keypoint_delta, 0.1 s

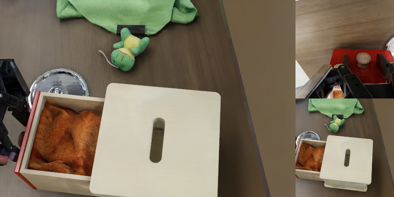R -176 512 190, 25 96 -13, 12 10 99, 51. Camera 572, -1 90 44, 100 1 0

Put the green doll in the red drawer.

R494489503497502505495501496
